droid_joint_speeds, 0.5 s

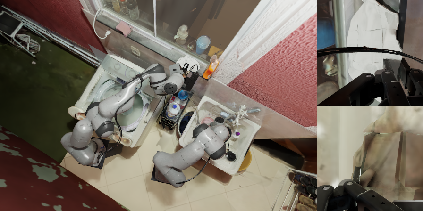R joints -36 47 -11 -122 -44 152 -78, 271 -703 205, -42 -22 -88, -89 29 35, 86. L joints -30 40 -23 -63 48 135 -138, 671 -279 732, 68 -22 -70, -67 21 -71, 15. Camera 162 -201 1899, 19 4 -98, 21 -98 0

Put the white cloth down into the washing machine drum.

[0.07, -0.12, -0.15, -0.22, -0.20, 0.34, 0.22, 0.68, 0.00, -0.03, -0.01, 0.01, -0.03, -0.04, 0.04, 1.00]
